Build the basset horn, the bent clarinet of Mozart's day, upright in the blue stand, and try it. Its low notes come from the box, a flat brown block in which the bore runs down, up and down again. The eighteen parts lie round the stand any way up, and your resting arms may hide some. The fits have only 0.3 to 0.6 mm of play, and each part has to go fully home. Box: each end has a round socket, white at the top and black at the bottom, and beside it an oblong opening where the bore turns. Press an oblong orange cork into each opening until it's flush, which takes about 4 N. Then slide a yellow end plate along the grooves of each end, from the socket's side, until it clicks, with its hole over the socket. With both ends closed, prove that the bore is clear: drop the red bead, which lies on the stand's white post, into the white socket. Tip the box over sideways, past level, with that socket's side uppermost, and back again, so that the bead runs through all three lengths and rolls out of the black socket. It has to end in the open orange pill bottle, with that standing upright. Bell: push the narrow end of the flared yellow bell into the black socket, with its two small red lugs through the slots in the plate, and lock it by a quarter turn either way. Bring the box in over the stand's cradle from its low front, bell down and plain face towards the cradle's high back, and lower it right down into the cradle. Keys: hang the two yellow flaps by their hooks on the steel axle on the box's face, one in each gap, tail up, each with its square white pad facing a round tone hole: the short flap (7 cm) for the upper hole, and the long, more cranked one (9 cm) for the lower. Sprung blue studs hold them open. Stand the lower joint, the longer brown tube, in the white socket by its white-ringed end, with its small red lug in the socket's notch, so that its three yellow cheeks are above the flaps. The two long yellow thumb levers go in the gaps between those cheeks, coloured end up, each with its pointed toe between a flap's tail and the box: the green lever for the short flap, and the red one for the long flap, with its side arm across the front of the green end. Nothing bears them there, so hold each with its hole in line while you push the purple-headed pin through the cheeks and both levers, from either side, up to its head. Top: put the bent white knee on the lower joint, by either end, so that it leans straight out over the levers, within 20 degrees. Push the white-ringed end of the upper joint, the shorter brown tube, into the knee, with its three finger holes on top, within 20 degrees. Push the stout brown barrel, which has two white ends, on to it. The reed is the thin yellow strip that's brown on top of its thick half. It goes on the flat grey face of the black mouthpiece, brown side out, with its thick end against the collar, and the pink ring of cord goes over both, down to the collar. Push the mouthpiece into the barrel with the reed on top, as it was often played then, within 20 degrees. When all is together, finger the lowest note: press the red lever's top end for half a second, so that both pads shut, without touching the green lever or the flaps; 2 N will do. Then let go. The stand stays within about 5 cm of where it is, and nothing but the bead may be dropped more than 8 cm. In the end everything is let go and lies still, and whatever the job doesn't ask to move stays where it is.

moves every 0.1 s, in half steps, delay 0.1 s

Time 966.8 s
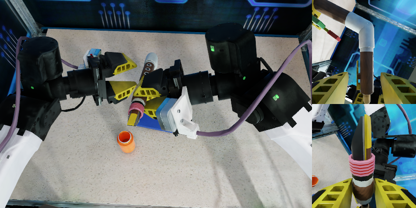C565 R496606306405531494470417546028 L495615325592523532506411545044

hold
L512504506
L520506508499502503500
L526506512
L520504515499500503500
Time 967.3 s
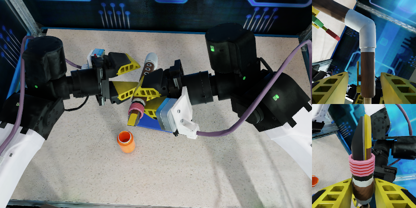C565 R496606306405531494470417547028 L497616325592523530508411545044

L512504512
L510504511499498503500
L511504510
L514504511499500503500
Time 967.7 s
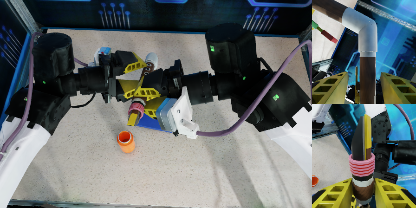C565 R496606306405531494470417547028 L500616326593524529509411545044

L512506512
L507504510
L501504506
L498502505
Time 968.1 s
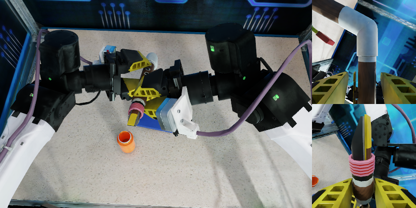C565 R496606306405531494470417547028 L502617327593525528510412546044

L497502504
L497502504
L497502504
hold
hold
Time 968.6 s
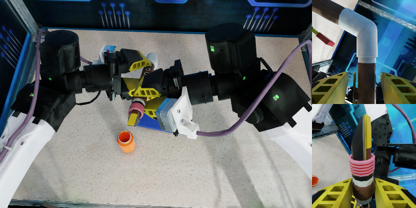C565 R496606306405531494470417547028 L502617328592525528510412545044

hold
hold
L500500500500500500460
L500500500500500500460
